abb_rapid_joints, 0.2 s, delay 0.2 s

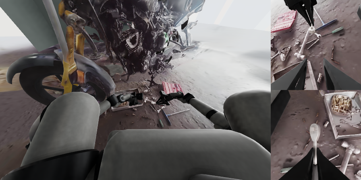R joints -8 47 -20 -93 6 -10 -75, 456 -138 184, -10 79 -60, 99 12 -1, 7. L joints -4 51 -32 -123 -10 6 -48, 438 13 231, 15 -76 -63, -94 8 -33, 33. Torso joints 16. Base. Camera 67 59 750, 70 0 -71, 0 -100 0
T_ROB_R: MoveAbsJ [-7.7,46.7,-20.4,-93.1,5.7,-9.8,-75.4], vmax, fine, tool0;
T_ROB_R: g_MoveTo 6.7;
T_ROB_L: MoveAbsJ [-4.3,50.6,-32.3,-123.1,-9.7,6.2,-48.0], vmax, fine, tool0;
T_ROB_L: g_MoveTo 32.9;
Set_torso [16.3];
Set_base [0.0,0.0,0.0];

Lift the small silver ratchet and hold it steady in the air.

T_ROB_R: MoveAbsJ [-8.6,45.5,-19.2,-90.8,6.8,-12.2,-78.0], vmax, fine, tool0;
T_ROB_R: g_MoveTo 0.0;
T_ROB_L: MoveAbsJ [-4.2,42.9,-32.1,-116.3,-10.8,-4.3,-48.6], vmax, fine, tool0;
T_ROB_L: g_MoveTo 33.8;
